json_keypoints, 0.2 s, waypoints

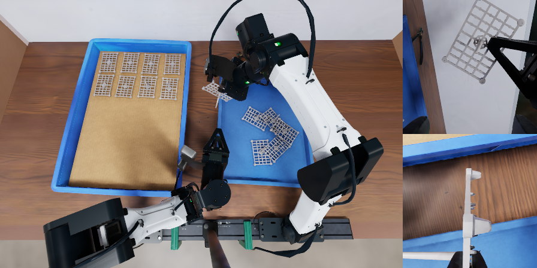R 398 -32 229, 17 46 -87, 96 -26 5, 3. L 256 -15 204, 99 -14 -6, 5 -2 100, 49. Camera 55 28 794, 34 0 -94, 0 -100 0
{"right": {"points": [377.0, -87.1, 333.8, 386.7, -29.0, 228.7, 408.5, -35.0, 229.8]}, "left": {"points": [137.8, 1.0, 210.8, 258.3, -16.1, 238.3, 254.6, -14.7, 169.9]}}

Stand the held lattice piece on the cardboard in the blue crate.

{"right": {"points": [380.7, -85.6, 320.9, 385.0, -25.6, 216.6, 404.3, -30.9, 216.2]}, "left": {"points": [152.8, -0.5, 197.9, 273.9, -4.9, 228.2, 271.3, -3.1, 158.5]}}
